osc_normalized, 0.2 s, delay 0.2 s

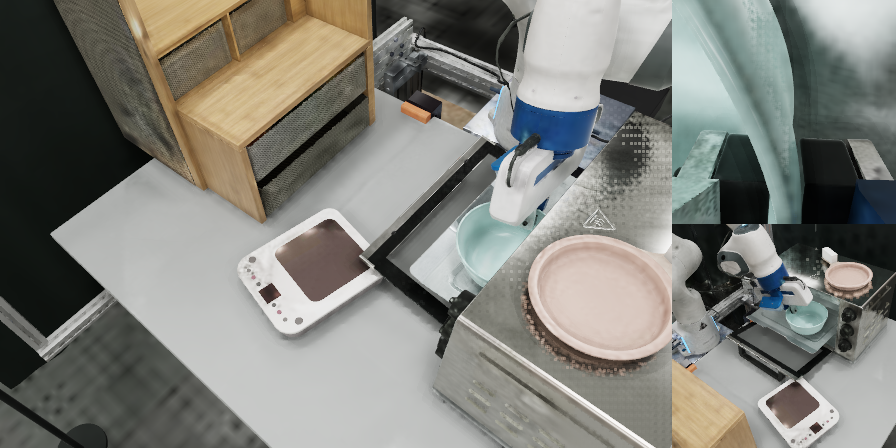R 356 150 133, 31 16 -94, -95 0 -31, 5. Camera 828 285 715, -42 -44 -79, -64 76 -8

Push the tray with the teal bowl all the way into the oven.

[0.002, 0.003, 0.001, -0.007, -0.010, -0.001, 0.40]
